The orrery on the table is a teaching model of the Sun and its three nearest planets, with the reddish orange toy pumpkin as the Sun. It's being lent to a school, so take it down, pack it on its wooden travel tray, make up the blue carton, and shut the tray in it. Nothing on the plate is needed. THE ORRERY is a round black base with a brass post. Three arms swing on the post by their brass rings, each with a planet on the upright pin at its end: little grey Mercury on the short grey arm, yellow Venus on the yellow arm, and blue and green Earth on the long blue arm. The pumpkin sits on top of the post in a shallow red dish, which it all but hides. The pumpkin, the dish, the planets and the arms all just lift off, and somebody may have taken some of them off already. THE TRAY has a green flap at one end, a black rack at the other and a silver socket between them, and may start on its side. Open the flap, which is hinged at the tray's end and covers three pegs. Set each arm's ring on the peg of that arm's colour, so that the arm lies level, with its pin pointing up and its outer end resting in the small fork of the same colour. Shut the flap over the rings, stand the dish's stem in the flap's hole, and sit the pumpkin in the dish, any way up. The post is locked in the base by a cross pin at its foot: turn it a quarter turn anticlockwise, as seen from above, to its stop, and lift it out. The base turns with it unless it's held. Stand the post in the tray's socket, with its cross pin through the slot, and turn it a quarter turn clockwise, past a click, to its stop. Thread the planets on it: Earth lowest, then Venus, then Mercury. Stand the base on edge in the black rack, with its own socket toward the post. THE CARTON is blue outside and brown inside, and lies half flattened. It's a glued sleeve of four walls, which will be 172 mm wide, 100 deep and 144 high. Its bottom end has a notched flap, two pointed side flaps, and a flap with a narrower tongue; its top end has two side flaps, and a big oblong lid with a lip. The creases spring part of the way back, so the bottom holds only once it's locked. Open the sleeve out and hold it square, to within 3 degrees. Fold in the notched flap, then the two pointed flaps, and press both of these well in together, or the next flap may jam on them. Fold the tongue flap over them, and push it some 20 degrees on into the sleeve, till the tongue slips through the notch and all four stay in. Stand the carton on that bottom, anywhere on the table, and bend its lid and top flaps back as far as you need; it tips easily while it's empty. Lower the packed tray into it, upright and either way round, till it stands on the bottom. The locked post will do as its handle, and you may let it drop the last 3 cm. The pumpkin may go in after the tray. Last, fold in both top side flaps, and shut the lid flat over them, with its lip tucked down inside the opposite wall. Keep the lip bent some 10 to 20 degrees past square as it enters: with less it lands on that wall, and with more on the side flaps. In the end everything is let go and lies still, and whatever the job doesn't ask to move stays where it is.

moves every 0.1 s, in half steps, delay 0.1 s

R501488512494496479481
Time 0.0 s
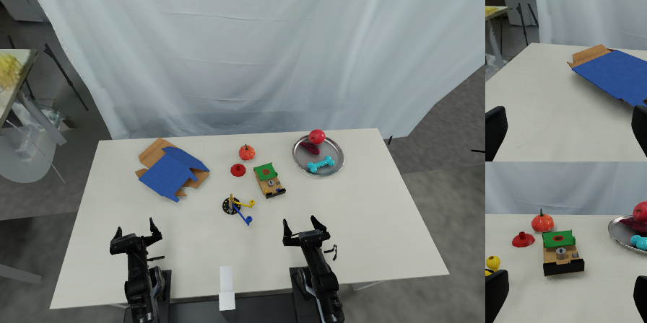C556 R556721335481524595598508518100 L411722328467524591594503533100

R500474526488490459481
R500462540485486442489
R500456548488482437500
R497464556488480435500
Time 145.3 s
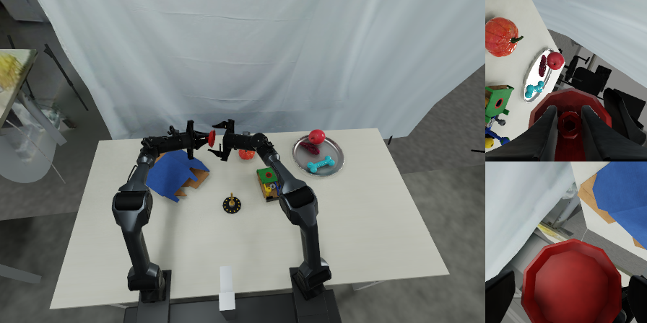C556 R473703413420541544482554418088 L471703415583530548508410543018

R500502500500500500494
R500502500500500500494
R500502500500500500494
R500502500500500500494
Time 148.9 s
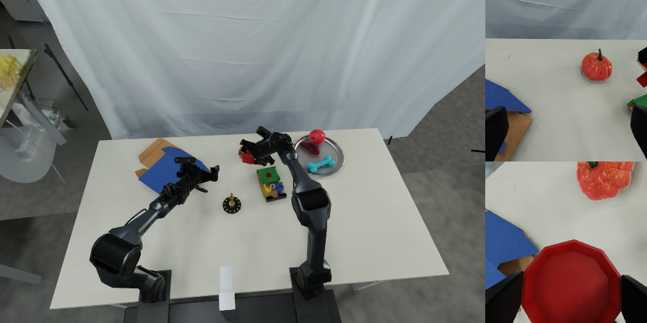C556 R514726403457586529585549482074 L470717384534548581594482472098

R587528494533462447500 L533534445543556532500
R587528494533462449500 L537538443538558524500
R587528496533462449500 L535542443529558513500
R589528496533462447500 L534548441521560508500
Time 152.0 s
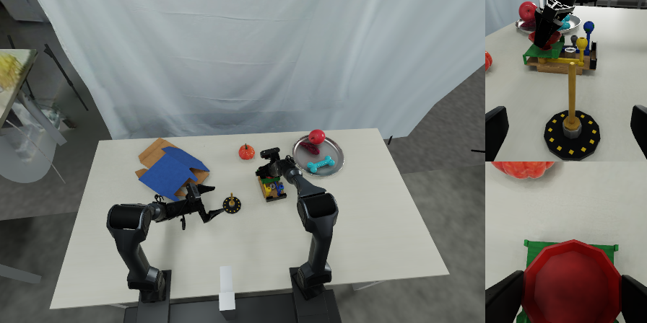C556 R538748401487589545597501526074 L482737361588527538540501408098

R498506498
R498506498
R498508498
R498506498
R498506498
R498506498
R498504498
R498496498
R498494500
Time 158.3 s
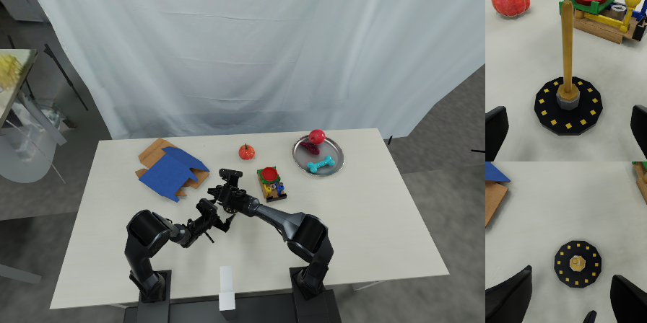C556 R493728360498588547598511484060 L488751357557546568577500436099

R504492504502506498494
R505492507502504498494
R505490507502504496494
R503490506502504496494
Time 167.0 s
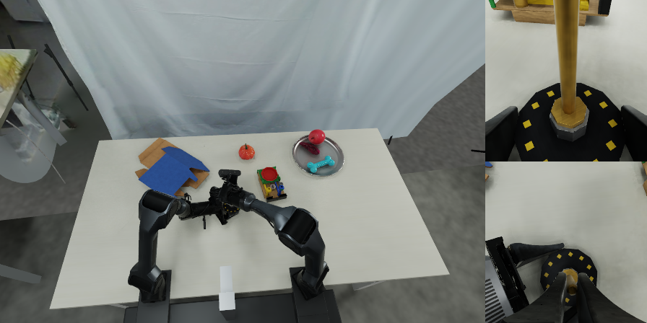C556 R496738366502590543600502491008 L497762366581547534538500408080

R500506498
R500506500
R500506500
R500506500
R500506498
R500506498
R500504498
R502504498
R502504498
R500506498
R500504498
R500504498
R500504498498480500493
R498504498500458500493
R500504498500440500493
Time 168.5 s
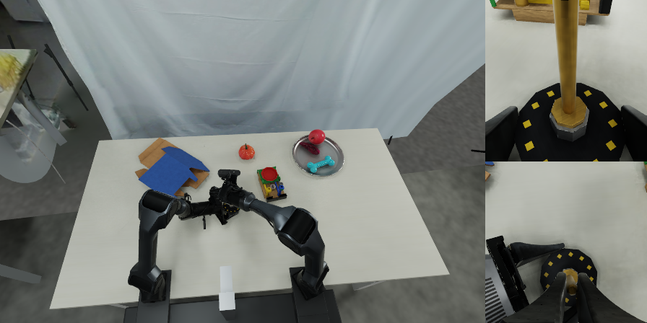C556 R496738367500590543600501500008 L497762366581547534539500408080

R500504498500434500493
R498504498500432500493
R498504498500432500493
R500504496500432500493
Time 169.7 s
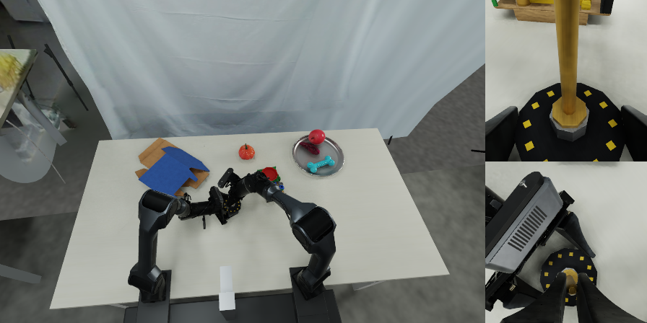C556 R495738367461590520547501588008 L496762366581547534539500408080

R501504492500430498493
R501504492502430498493
R501504492502430498493
R503504492502436498493
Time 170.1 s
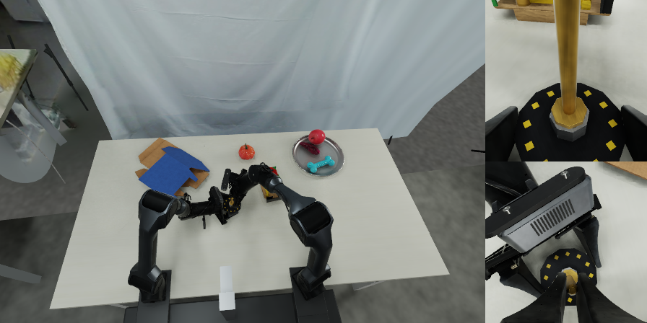C556 R495738367457590504512501599008 L496762366581547534539500408080

R503504492500440498493
R503504492500454498493
R503504494502466498493
R503504494504476498493
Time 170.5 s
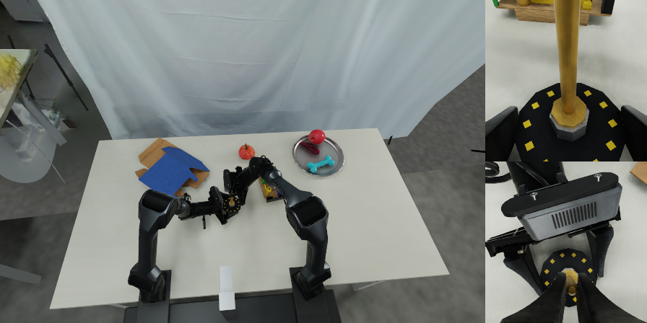C556 R495738367456590494489502599008 L496762366581547535539499408080

R503504494504484498493
R503504494502488496493
R503504494502490496493
R503504494502490496493
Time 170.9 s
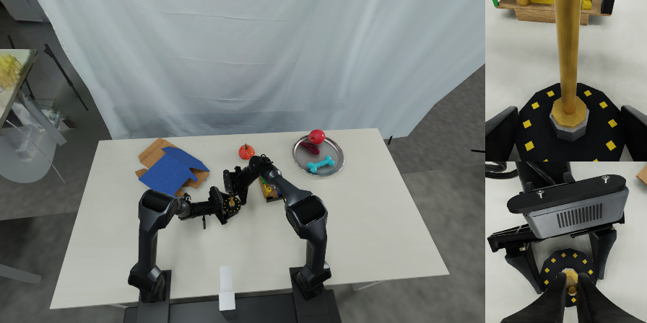C556 R495738367456590492485501599008 L496762366581547535539500408080

R503504494502490498493
R502504496502492498493
R502502496
R502502498
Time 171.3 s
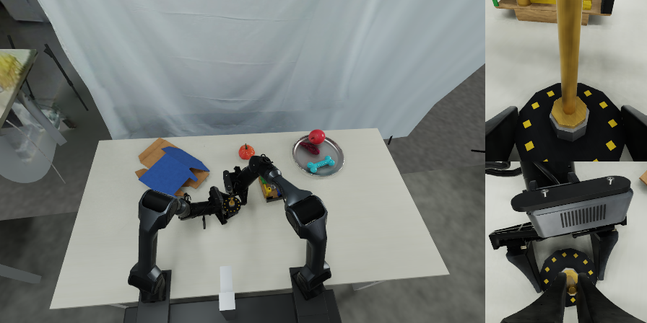C556 R495738366457590492482500598008 L496762366581547535539500408080

hold
hold
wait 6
R502502498500506498493 L500500500500500500514
R500502498500512498493 L500500500500500500511
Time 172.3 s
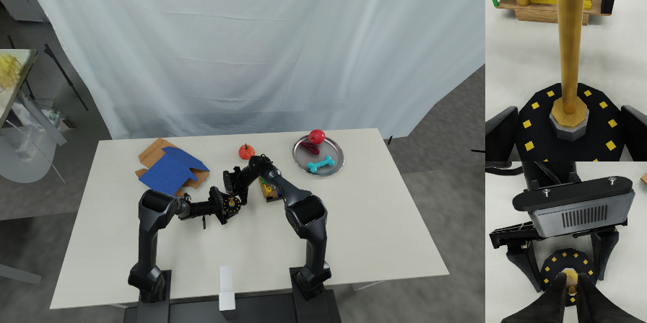C556 R495738366457590492481500598008 L497762366582546535539500408082

R500498498500516498493 L500500502500500500507
R502494500498518500493 L494516499497498506500
R502486498496516502493 L492520499495498508500
R502480500498514502493 L492520499495498508500
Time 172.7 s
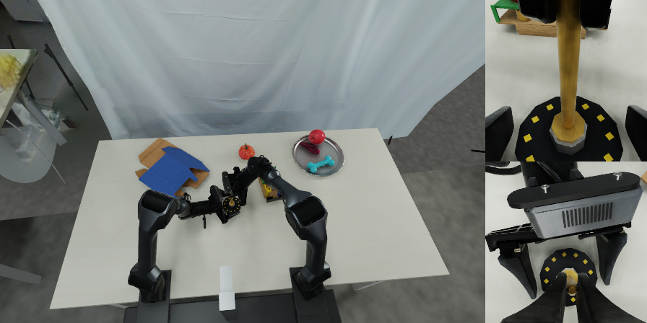C556 R495738366458591494483499599008 L498760367583543535538500408090

R502472500498514502493 L492518499495498506500
R502464500498512502493 L494514499
R502456500498512504493 L498510500
R500452500498512504493 L498506498
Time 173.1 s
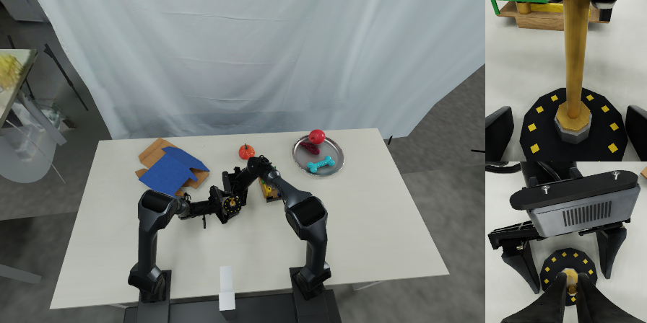C556 R496738366461592493484500599008 L497761366582545535539500408090

R496448504499514506493
R492442503499514508493
R490436503501514510493
R488434503501514510493 L498502504
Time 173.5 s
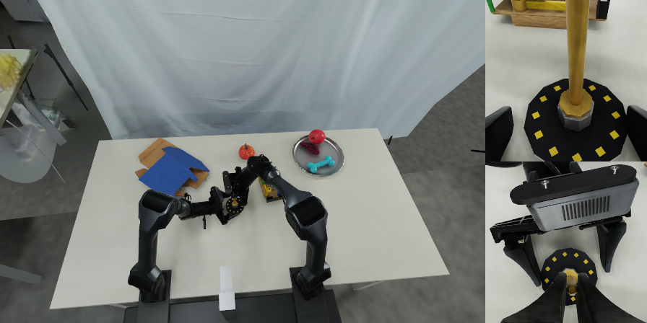C556 R498738366463593493485502599008 L497761366582546534538500407090

R488434501501514512494 L498500504
R486436501503512512494 L498500504
R486440501503512514494 L498500504
R486440501503512514494
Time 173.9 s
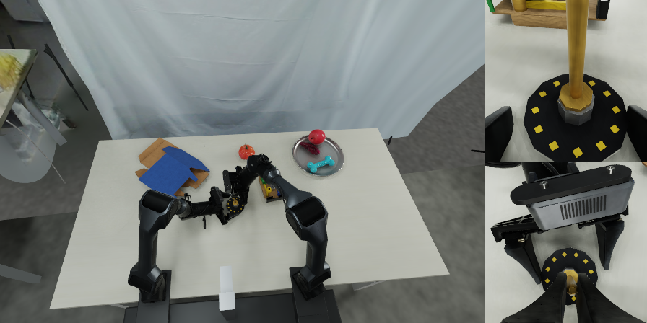C556 R498737366464593493486502599008 L497762366582546534538500407090

R486442501503512514494
R486442501503512514494
R486452503501510512494
R487472507501508508494
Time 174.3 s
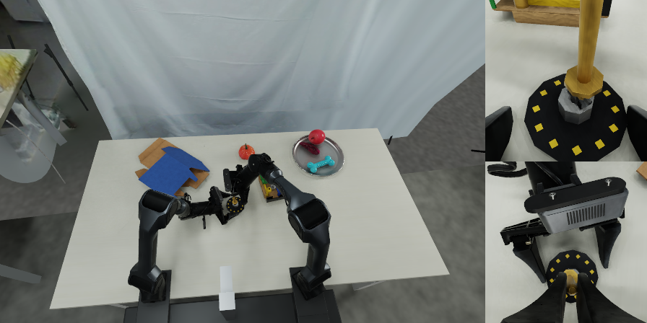C556 R497731364460592494488502599008 L497762366582546534539500408090

R491490511502506504494 L502498500
R497498508 L502498498
R499500508
R499502506
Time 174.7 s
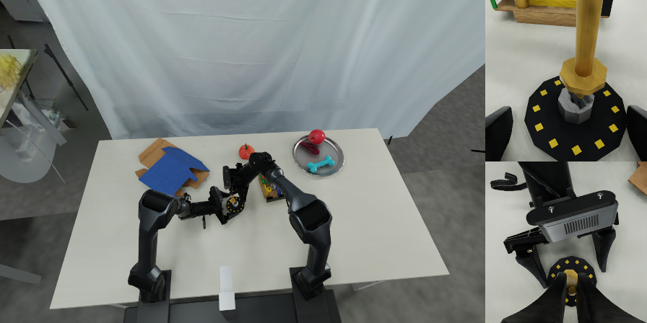C556 R496729365459591495491502600008 L497762366582546534539500408090

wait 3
R515478507502522502494
R533452515502544504494
R547438518501562506494
R555440517501568506494
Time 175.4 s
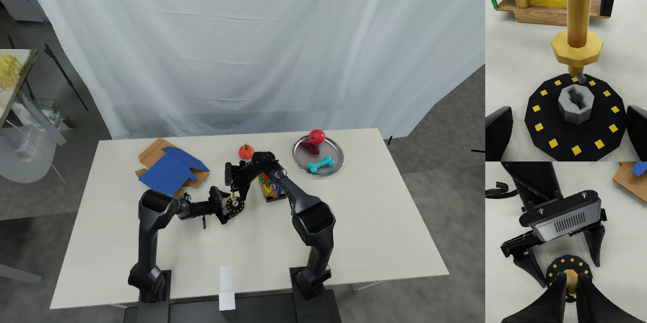C556 R499723367455589504509500600008 L497762366582546534539500408090

R557456515500570504494
R559468515500570504494
R559478517500570504493
R559486517502570504493
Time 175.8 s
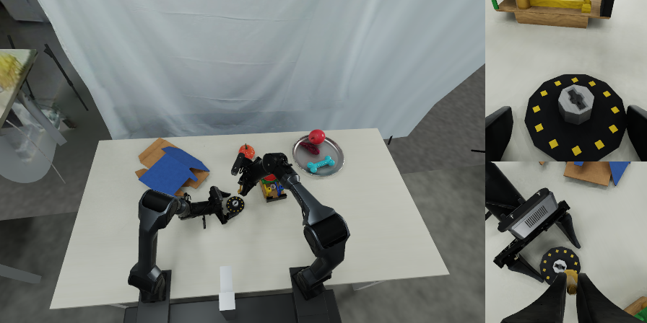C556 R507715370457588521546502589008 L497762366582546534539499408090

R557492517502570504493
R557496517502570504493
R556500519502568504493
R557502517502568504493
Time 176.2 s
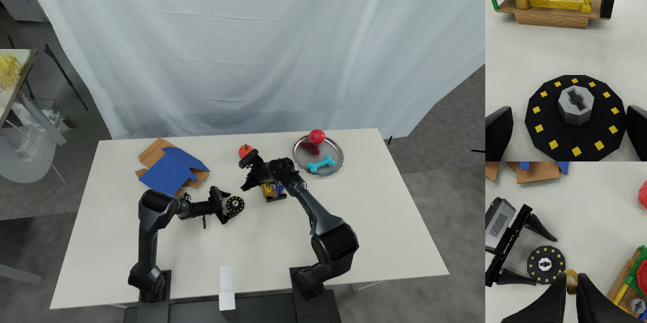C556 R515713372465587536577504564008 L497762366582546534539499408090

R557504517504568504493
R555504515504568504493
R553502515504568504493
R553502515504566504493
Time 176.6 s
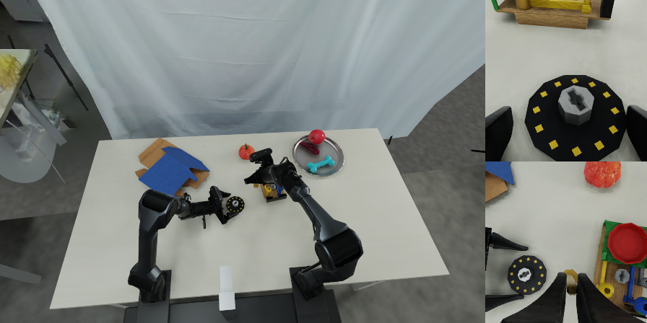C556 R524714375480586547595507529008 L497762366582546534539499408090

R553500515504566502493
R555502515504566502493
R557504511502568502493
R557504513500568502493
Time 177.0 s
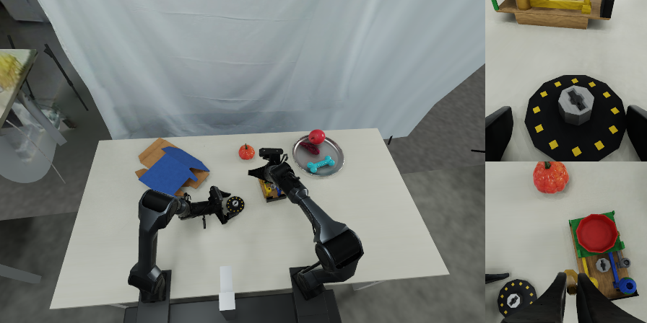C556 R531713378495584553599511492008 L497762366582546534539499408090

R557504513500568502493
R557502515500568502493
R553524515500560500493
R547546514500552498493
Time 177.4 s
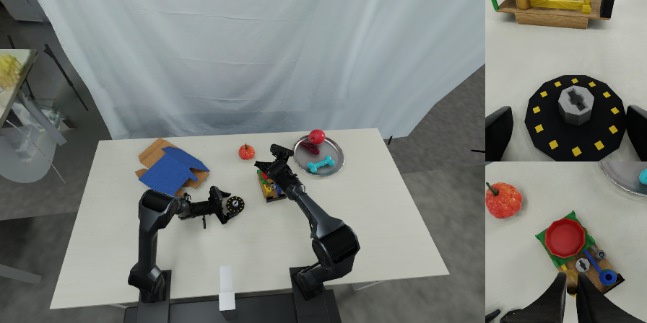C556 R539714380512585551589514456008 L497762366582546534539499408090

R533556517493534493493
R518558518485516491493
R510552519477504488493
R506542521477500488493
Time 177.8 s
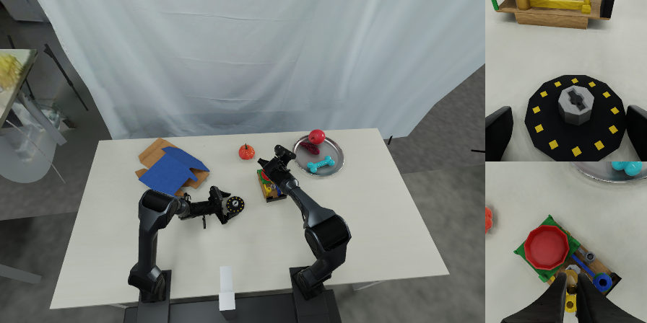C556 R541723383521587544581510442008 L497762366582546534539499408090

R505534514481498490494
R505530509487498493493
R506524505493498493493
R508520503495498493493
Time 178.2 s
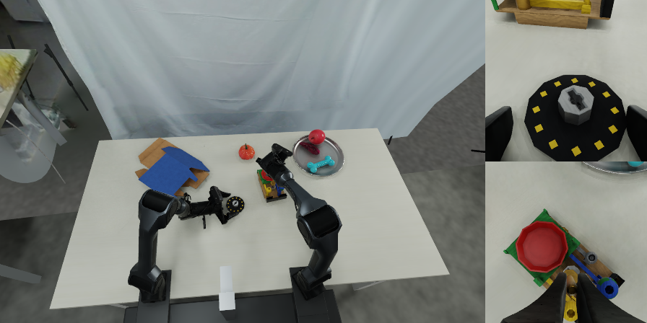C556 R541728385522590537581504442008 L497762366582546534539499408090

R506514503497498494493
R506508503
R506504503
R506502503
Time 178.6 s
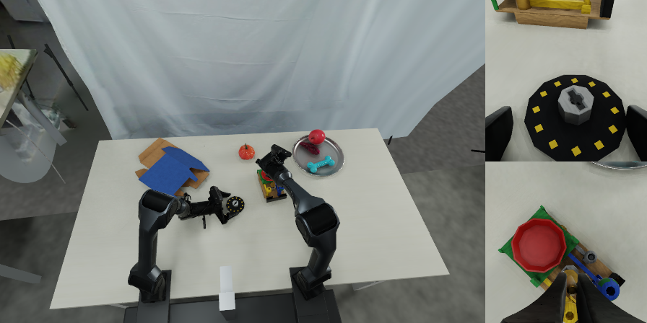C556 R541730385523591536581502441008 L497762366582546534539499408090

R506500503
R506500503
R506500503
R504500500
hold
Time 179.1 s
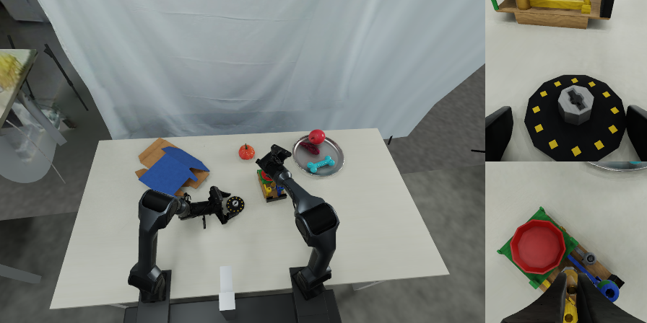C556 R542730386524590536581501442008 L497762366582546534539499408090

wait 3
R498502500
R496502500
R496504500
R496506500
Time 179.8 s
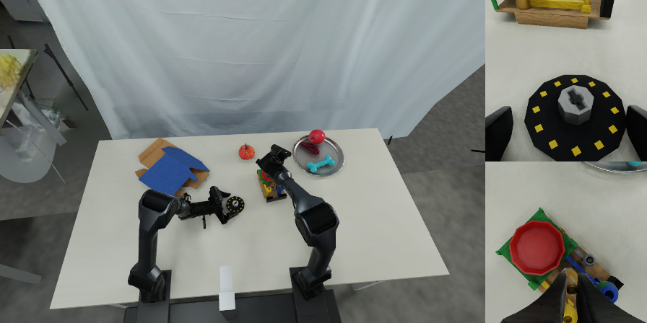C556 R542730386525590536582501442008 L497762366582546534539499408090

R496506502498500500493
R496508500
R496510500
R496512498
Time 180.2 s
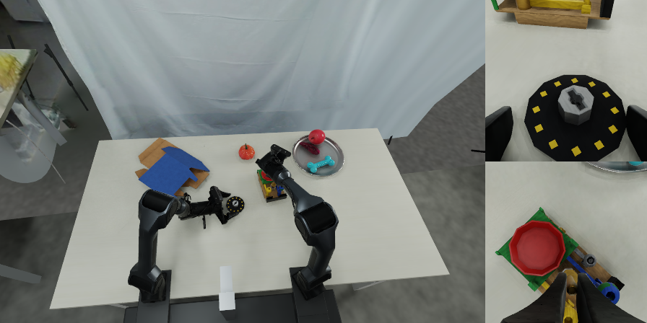C556 R542731386525590536582500442008 L497762366582546534539499408090

R498514498
R498518498
R498518498
R498516498
R498510498
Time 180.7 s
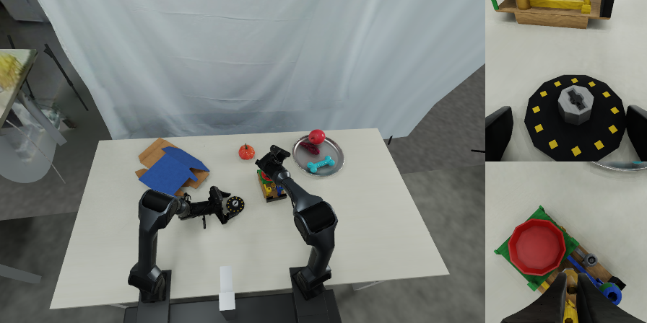C556 R542732386525590535582500443008 L497762366582546534539499408090

R498506498
R498506496
R498506496
R500506498
R500504498
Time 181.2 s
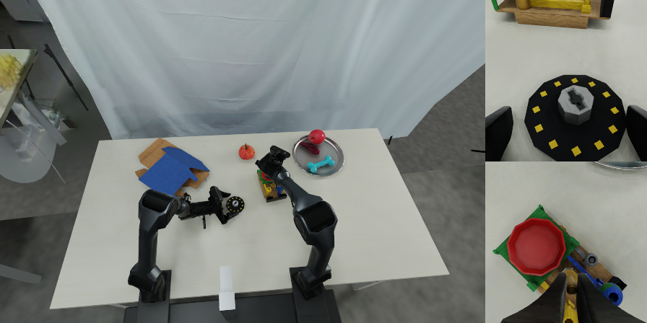C556 R542733386525590535582500442008 L497762366582546534539499408090

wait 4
R500504498
R500508498502500500493
R500510498
R500512498504500500493
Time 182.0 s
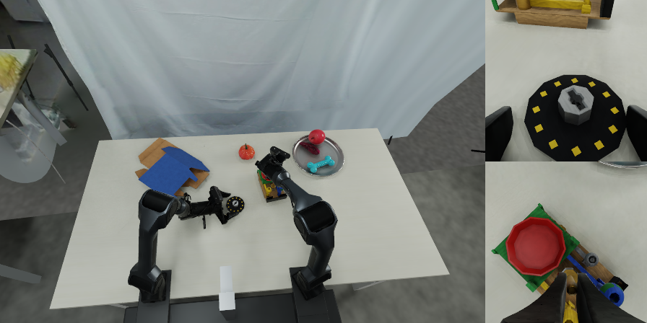C556 R542734386525590536582500442008 L497762366582546534539499408090

R500506498
R500506500
R500506500
R500506500
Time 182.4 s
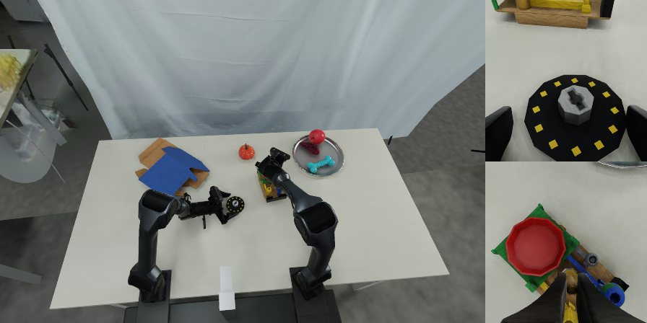C556 R542734386525589537582501443008 L497762366582546534539499408090

R500506500
R500506500
R500506500
R500506500
R500506500
R500504500
R500504500
R500504500
R500504500
R500500500500502502532
R500498500500502502532
R500496500500502502523
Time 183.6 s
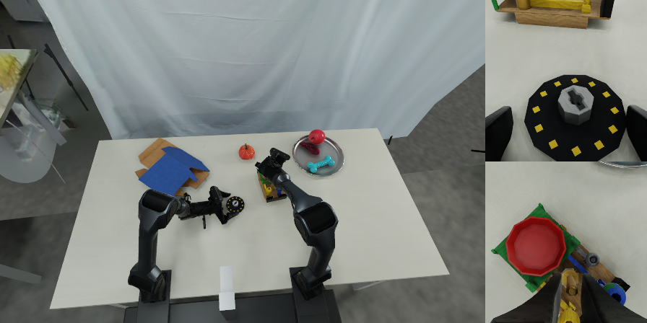C556 R541735386524590537582501443034 L497762366582546534539499408090

R500488500
R502488500500478500500
R500488502500454498500
R500486502500434498500
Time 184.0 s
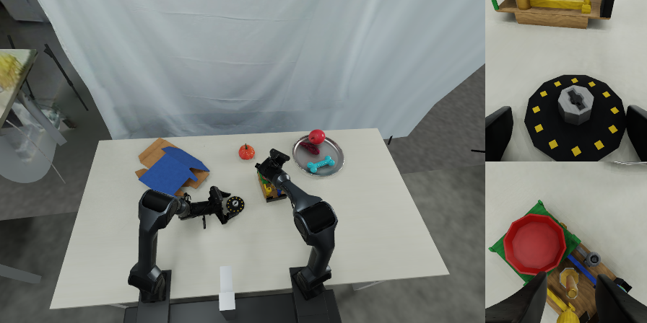C556 R542737385521590538587500450038 L497762366582546534539499408090

R496480504502426498500
R493478505504422500500
R491478505504422500500
R491478505504422500500
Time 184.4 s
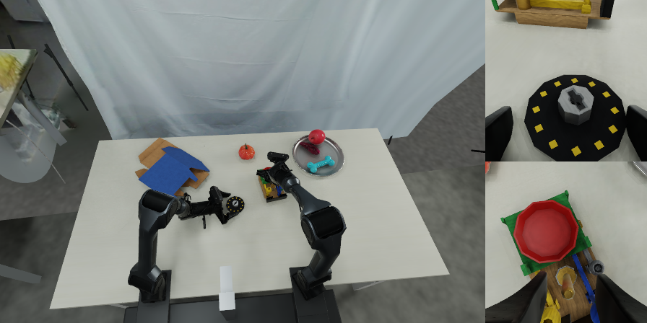C556 R542738385505591542599500488038 L497762366582546534539499408090

R492476503506422501500
R492476503506422501500
R492476503506422501500
R490476503506422501500
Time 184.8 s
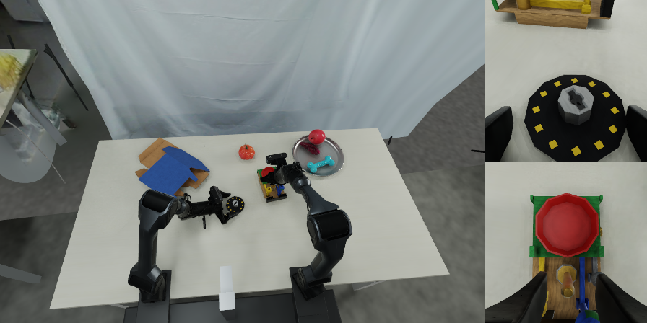C556 R542738385487591539595501530038 L497762366582546534539499408090

R488478503506422501500
R488478501504420502500
R486478503504420502500
R486476503504426502500
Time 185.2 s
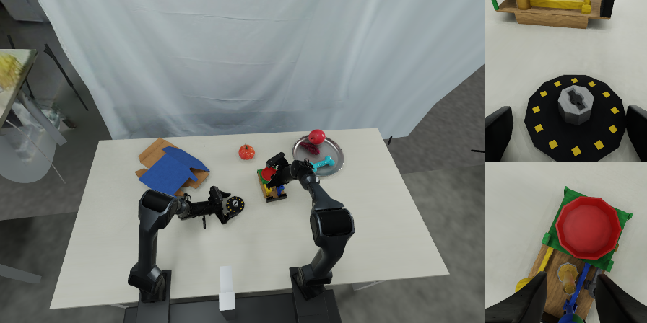C556 R543738385472591531576501565038 L497762366582546534539499408090

R486476501504432502500
R488476501504448502500
R490476501504460504500
R490476501504476504500
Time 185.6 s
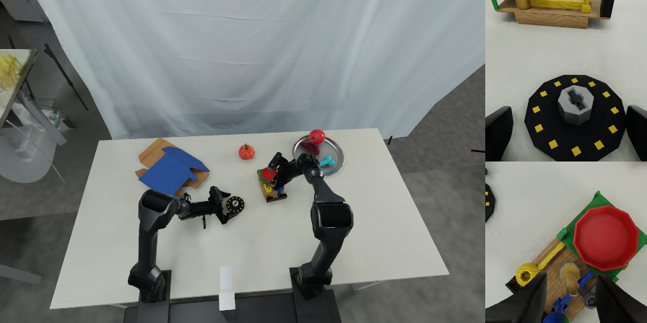C556 R542738385464591521553501585038 L497762366582546534539499408090

R490476503504486504500
R490474503504492504500
R489474505504494504500
R489474505504494504500
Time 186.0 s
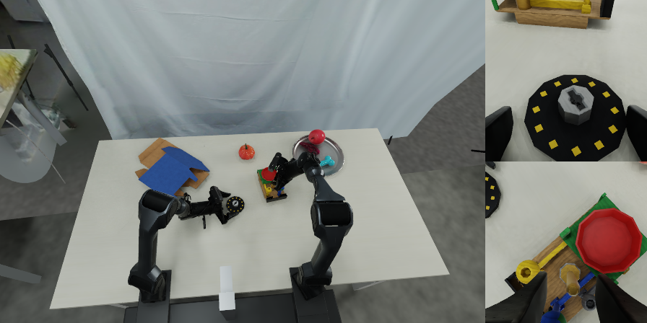C556 R543738385463591520550501586038 L497762366582546534539499408090

R489474505504494504500
R492480503504496504500
R496486502
R498490500
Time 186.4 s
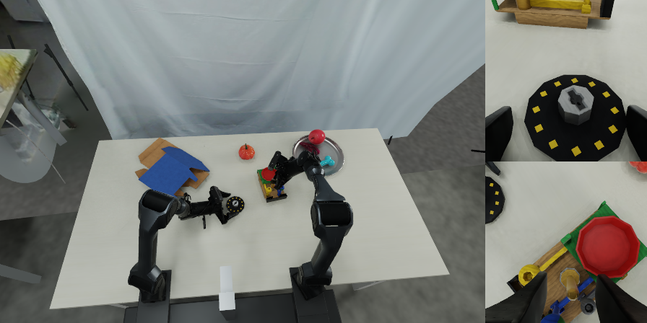C556 R541736386461590520549502587038 L497762366582546534539499408090

R500492500
R500494500
hold
hold
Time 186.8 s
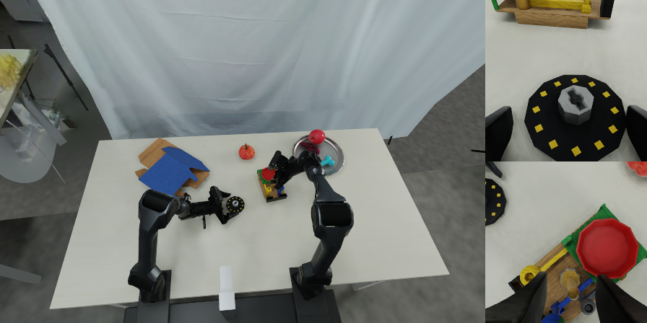C556 R541735386461590521548501588038 L497762366582546534539499408090

hold
hold
R502500500500500498474
R502500500500500498474
R502500500500500500474
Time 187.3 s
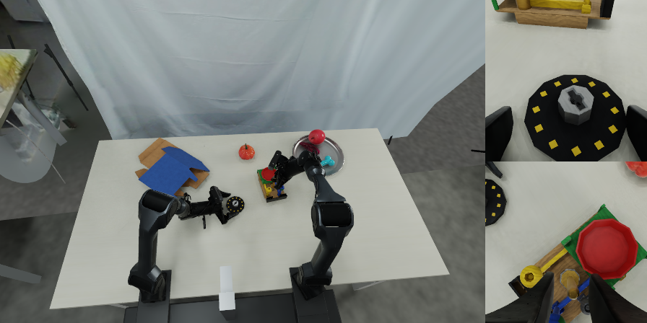C556 R541735386461590521548501588014 L497762366582546534539499408090

R502500500500500500487
R502500500500500500494
R502500500500500500494
R502500500500500500494
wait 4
R504506498500518500494
R506514499500536498494
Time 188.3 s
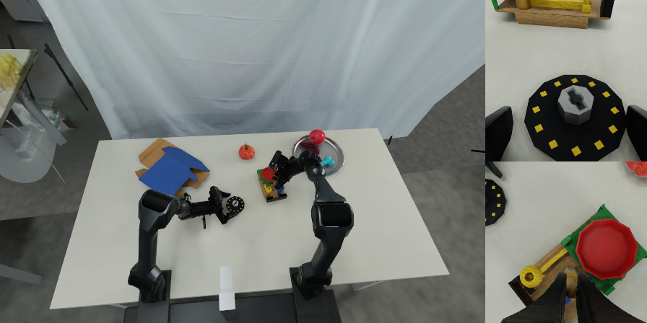C556 R541735385461590521549501587008 L497762366582546534539499408090

R504514498498552500494
R502512498498558500494
R500512498498558498494
R500512496498560498494
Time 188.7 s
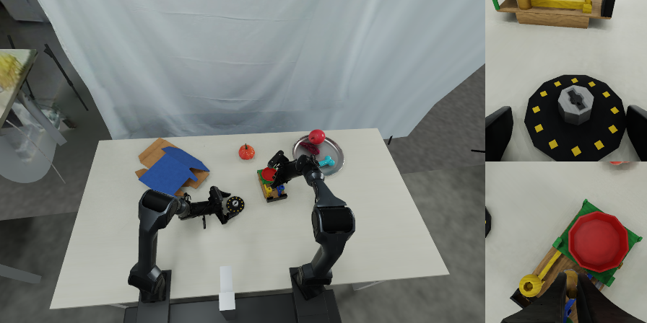C556 R542735386468589532572501569008 L497762366582546534539499408090

R500510496498560498494
R500510496498560500494
R500512496498558500494
R500512496500558500494
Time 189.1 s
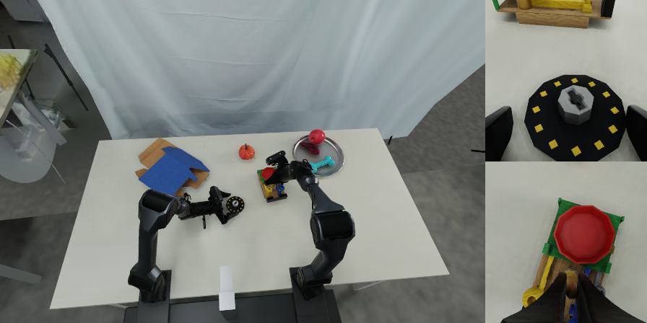C556 R542735386480590540591501541008 L497762366582546534539499408090

R501512494498558500494
R499512494498558500494
R499512494498558500494
R499512494498558500494
